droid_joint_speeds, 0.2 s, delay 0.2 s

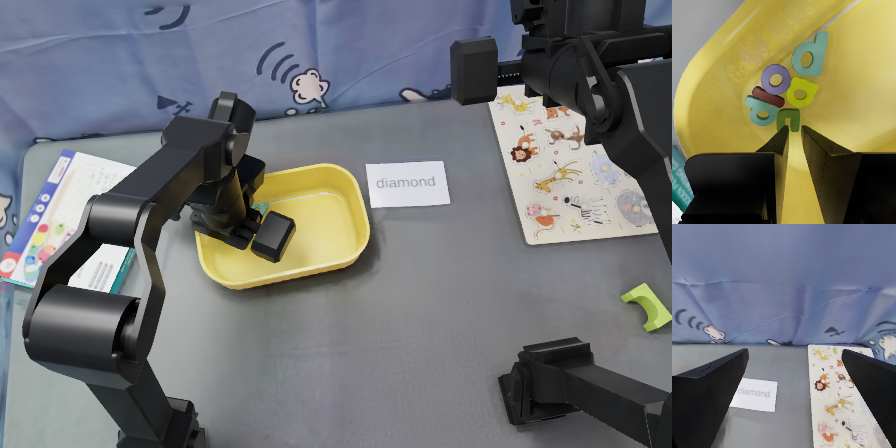R joints 1 71 73 -44 1 0, 354 -231 283, 75 -2 -66, -1 -100 2, 85. L joints -19 106 65 -53 -1 14, 285 137 24, -6 4 -100, -54 -84 0, 12. Camera -22 42 784, 37 -7 -93, -16 -99 1

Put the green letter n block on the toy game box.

[0.00, 0.00, 0.00, 0.00, 0.00, 0.00, 0.01, -0.01, -0.04, -0.03, 0.02, -0.03, -0.06, 0.97]
